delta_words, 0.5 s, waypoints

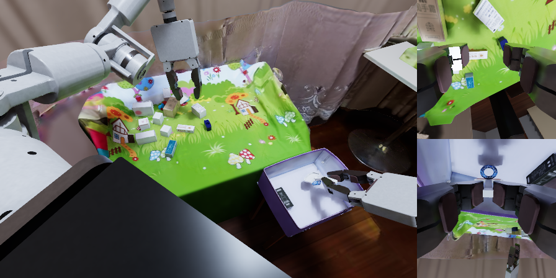R 458 706 348, -43 68 59, -80 0 -59, 21. L -86 567 672, 16 94 -30, 96 -22 -18, 73. Base. Head 34 53. Camera 710, 0 79 61, 100 0 0

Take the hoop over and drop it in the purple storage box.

R left 2 down 36 near 1 tipaway 0 open 29 L left 64 down 14 away 36 tipaway 6 cw 12 tipright 2 close 1 B500500500
